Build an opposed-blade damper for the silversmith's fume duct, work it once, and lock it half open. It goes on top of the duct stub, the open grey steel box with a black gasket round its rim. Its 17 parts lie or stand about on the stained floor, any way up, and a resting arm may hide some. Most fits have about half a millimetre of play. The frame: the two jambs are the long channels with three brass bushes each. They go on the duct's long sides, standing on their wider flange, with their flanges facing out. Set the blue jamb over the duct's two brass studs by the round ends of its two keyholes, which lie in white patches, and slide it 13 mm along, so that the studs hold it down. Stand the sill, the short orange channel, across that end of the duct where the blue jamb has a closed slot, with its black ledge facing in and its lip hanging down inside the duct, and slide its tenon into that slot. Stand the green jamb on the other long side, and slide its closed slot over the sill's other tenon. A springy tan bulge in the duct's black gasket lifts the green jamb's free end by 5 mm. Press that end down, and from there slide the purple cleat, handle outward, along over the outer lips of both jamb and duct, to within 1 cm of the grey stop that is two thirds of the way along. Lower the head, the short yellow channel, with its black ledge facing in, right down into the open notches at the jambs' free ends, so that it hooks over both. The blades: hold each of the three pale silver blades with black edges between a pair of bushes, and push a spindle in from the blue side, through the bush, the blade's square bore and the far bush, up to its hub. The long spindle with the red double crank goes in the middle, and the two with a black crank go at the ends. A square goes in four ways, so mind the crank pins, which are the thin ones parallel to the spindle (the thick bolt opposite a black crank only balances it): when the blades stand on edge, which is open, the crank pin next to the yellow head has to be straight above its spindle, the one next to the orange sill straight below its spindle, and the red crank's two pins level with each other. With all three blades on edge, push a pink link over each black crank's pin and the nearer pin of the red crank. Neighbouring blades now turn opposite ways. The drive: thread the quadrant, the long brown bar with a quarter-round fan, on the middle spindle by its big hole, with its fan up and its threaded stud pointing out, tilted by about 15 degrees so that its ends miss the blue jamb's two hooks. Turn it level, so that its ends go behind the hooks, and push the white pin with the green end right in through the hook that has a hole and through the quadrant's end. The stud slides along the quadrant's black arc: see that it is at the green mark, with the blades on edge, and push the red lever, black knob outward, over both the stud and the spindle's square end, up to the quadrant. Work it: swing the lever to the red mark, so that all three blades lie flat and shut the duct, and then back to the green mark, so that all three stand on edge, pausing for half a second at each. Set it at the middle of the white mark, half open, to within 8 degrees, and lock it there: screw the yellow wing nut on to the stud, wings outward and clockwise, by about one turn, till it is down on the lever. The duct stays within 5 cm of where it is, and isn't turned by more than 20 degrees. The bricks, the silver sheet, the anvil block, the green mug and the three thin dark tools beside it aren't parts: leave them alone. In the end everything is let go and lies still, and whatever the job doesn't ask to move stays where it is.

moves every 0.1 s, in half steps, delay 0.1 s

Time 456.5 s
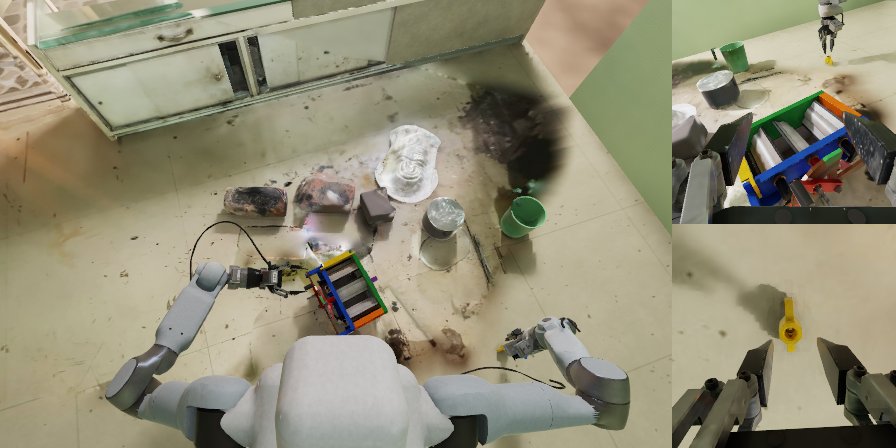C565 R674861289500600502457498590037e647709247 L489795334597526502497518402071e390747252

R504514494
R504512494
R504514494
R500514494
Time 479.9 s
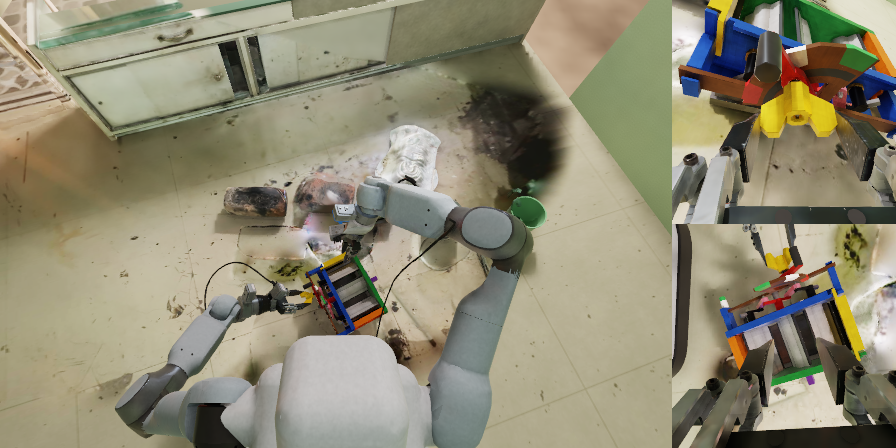C565 R518785350477594476485521597036e591663319 L486837329584548525543470415056e393751241

L504494496533502515490
L506494496533502515490
L506494496535500515490
L506494496535500515490
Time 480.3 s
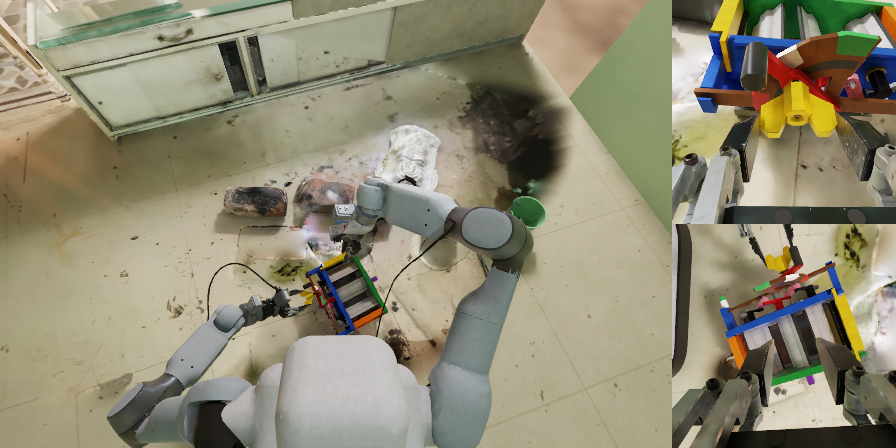C565 R518785350477594476485521597036e591663319 L486837330578551537544498410056e391749235

L506494496533502515490
L504494496533502515490
L504494496533500515490
L506494496533500515490
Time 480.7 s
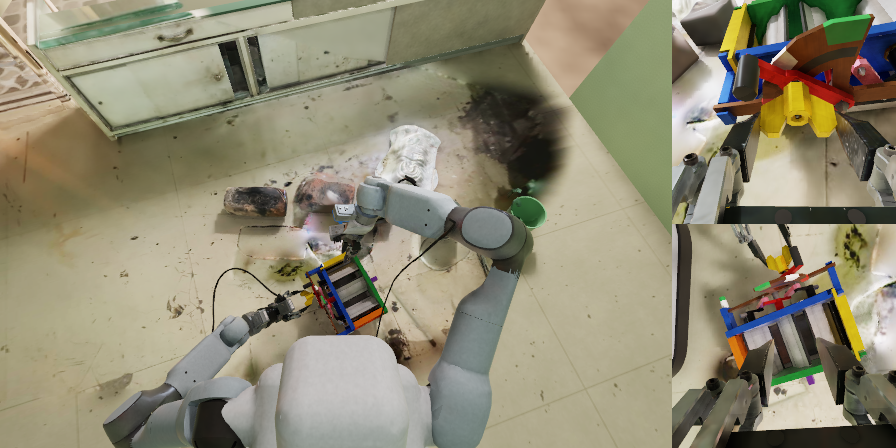C565 R518785350477594476485521597036e591663319 L486837330571550550543526413056e391748231

L506494496533502515490
L506494496533502513490
L506496496533500513490
L504498498533500515490
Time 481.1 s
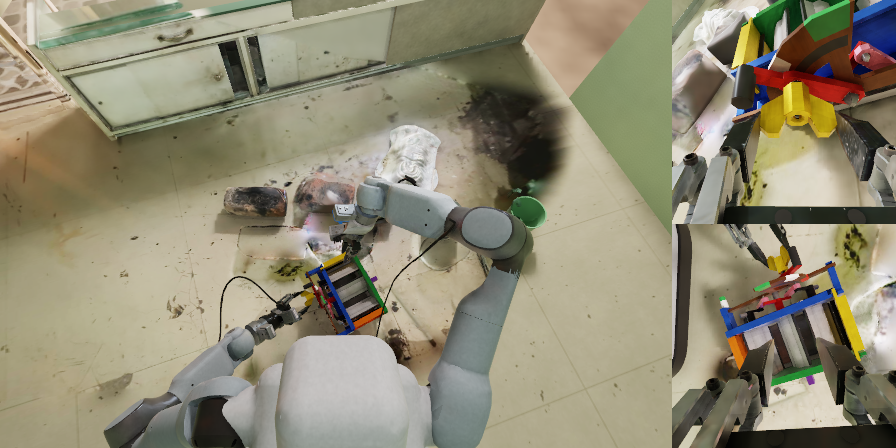C565 R518785351477594476485521597036e591663319 L487837330566544561537551423056e393748226

L504498498533500515490
L504498498533500515490
L504498498533500515490
L504498498533500515490
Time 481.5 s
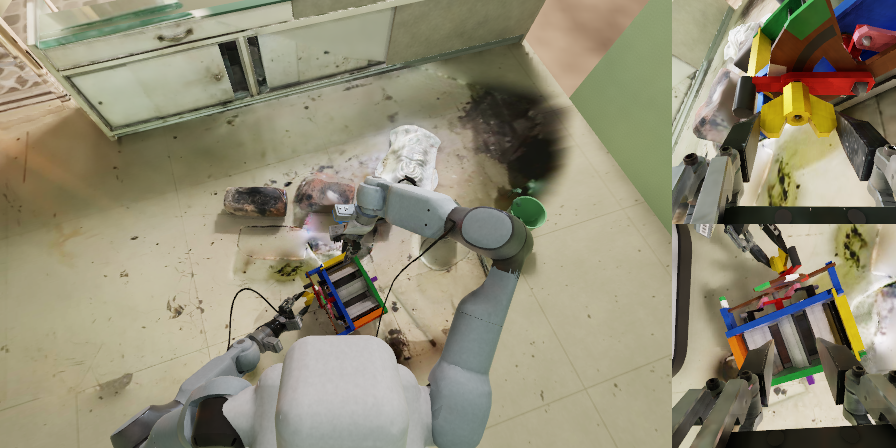C565 R518785351477594476485521597036e591663319 L487836330561536571529573438056e396751223

L502498498533500515490
L502498500533500513490
L502500500519500507490
hold
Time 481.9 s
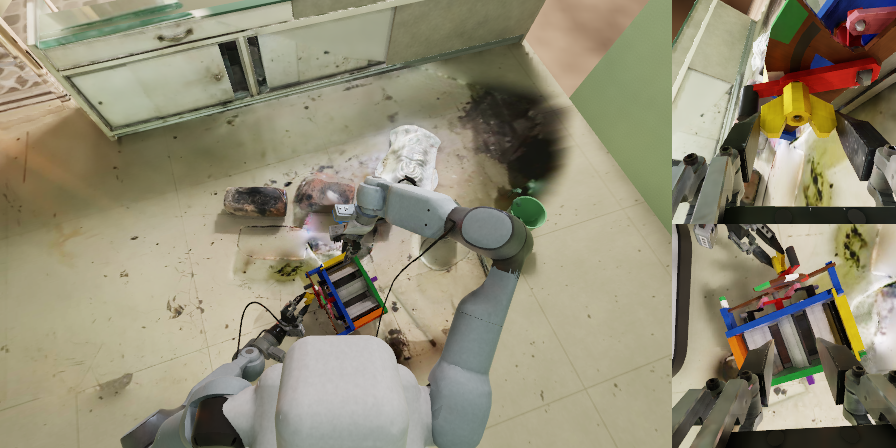C565 R518785351477594476485521597036e591663319 L487836330558526577521587455056e399754222

hold
hold
L500500500500500500514
L500500500500500500513
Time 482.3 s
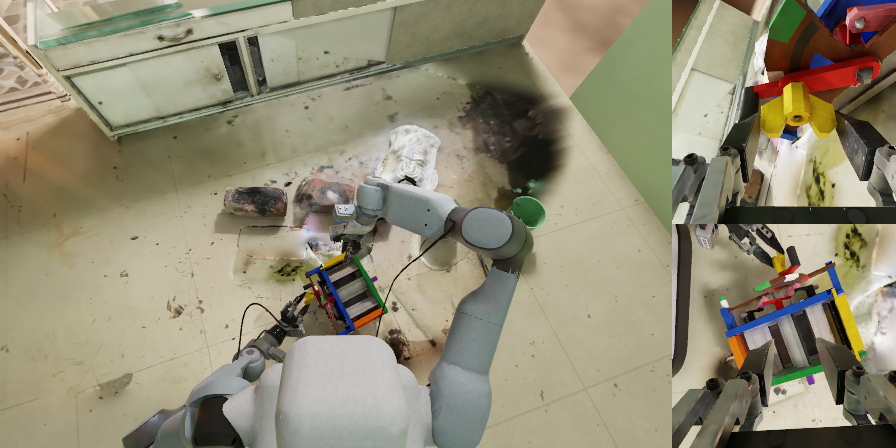C565 R518785351477594476485521597036e591663319 L487836330558526577521587455056e400754222

L500500500500500500511
hold
L494504496496500498500
L492508497492500497500
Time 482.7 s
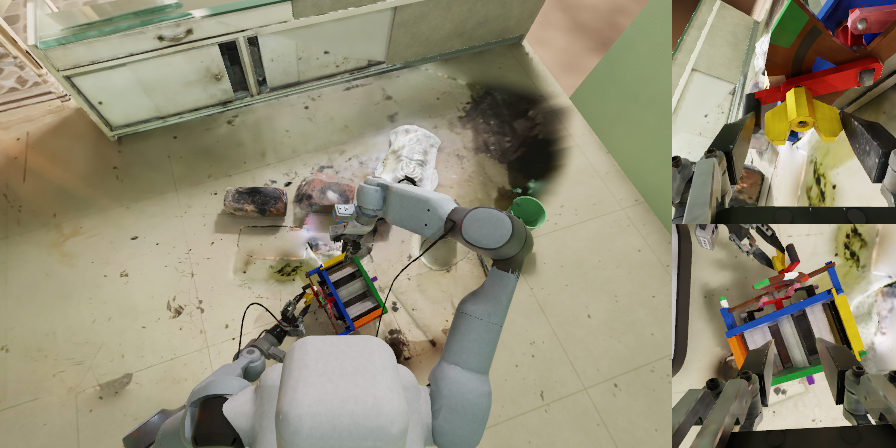C565 R518785351477594476485521597036e591663319 L487836330558526577522586454067e399754222

L492508497479500492500
L494504498469500486500
L496496500467500485500
L498496500467502485500
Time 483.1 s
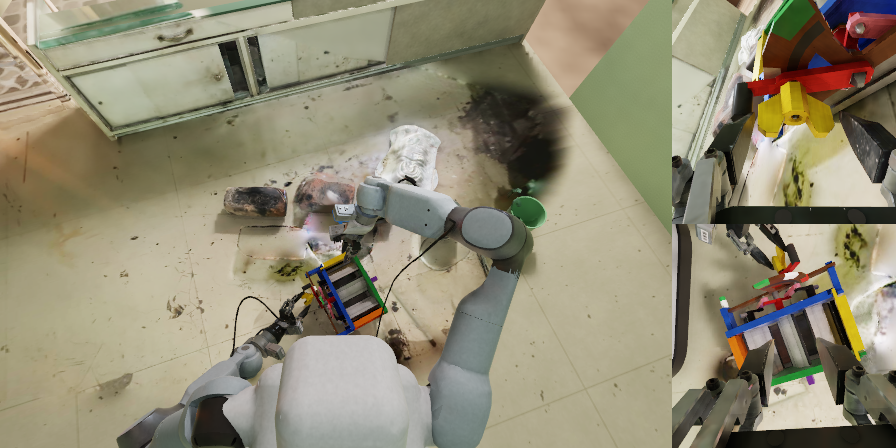C565 R518785351477594476485521597036e591663319 L486838329561535571530573439067e396752223

L500496500469502482500
L498496504469500484500
L498500500467500485500
L496498502467500485500
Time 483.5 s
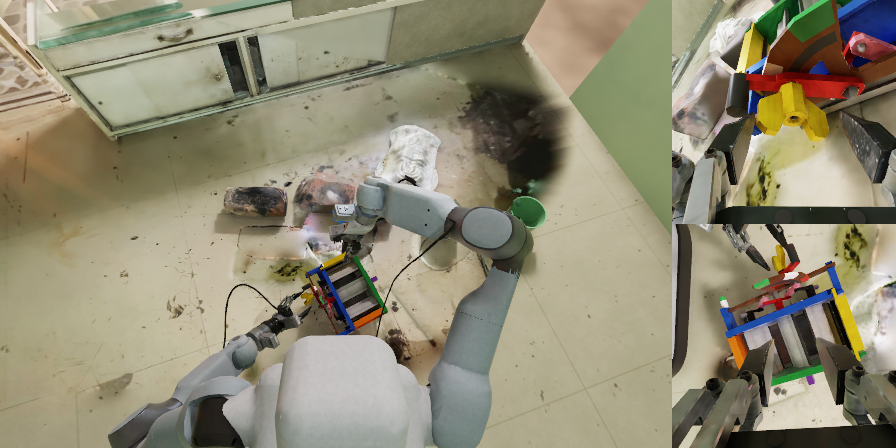C565 R518785351477594476485521597036e591663319 L487837329566543561538551423067e393749226

L494498502467500485500
L496498504467500485500
L496500502469500484500
L494502502467500485500
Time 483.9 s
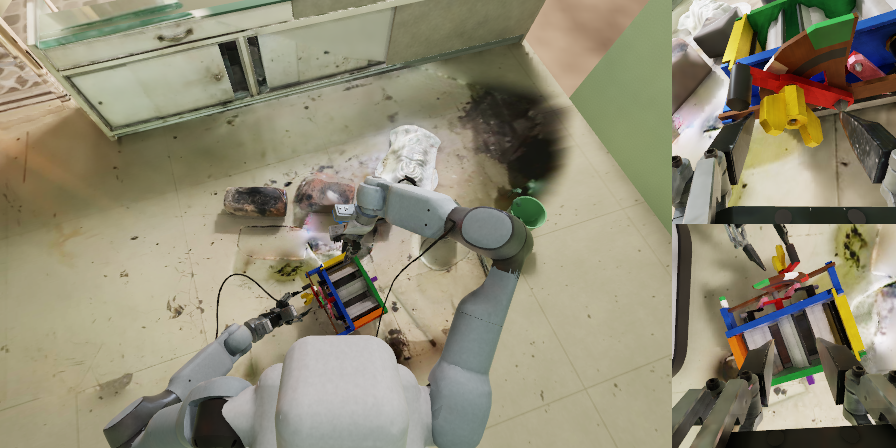C565 R518785351477594476485521597036e591663319 L488836329572548550543526413067e391748230

L490506501465500485500
L490502505467500485500
L490504505467500487500
L490504505467498487500
